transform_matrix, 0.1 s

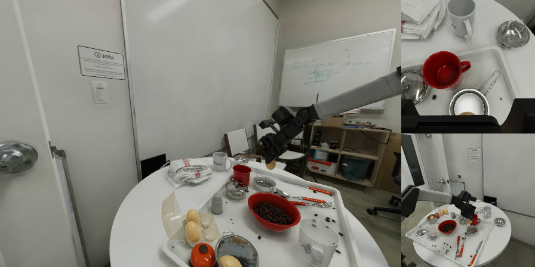R 568 -156 149, 61 -9 -78, -15 -99 0, 40. Camera 408 533 426, 62 -75 -24, -77 -64 1
matrix: 0.775 -0.146 0.615 0.568 -0.113 -0.989 -0.093 -0.156 0.621 0.002 -0.783 0.149; gripper: 0.040

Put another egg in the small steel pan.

matrix: 0.808 -0.163 0.567 0.561 -0.137 -0.987 -0.089 -0.158 0.574 -0.006 -0.819 0.124; gripper: 0.034
